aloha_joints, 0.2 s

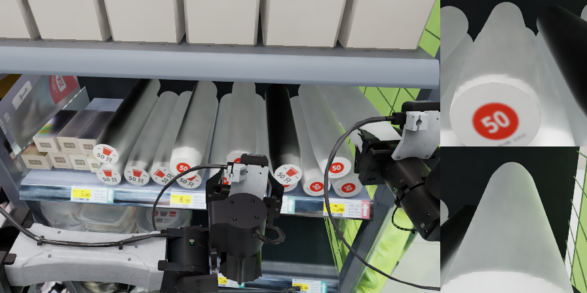R joints 61 62 75 -9 53 -4, 263 -207 179, 99 14 3, 14 -99 2, 50. L joints -80 102 90 13 -79 2, 239 6 87, 100 -1 0, -1 -100 -2, 81. Camera -175 17 469, 79 7 -61, 8 -100 0
[-1.393, 1.789, 1.567, 0.232, -1.386, 0.028, 0.83, 1.066, 1.087, 1.303, -0.157, 0.923, -0.066, 0.51]

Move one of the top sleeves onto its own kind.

[-1.498, 1.977, 1.845, 0.094, -1.498, -0.032, 0.89, 1.066, 1.087, 1.303, -0.157, 0.923, -0.066, 0.31]
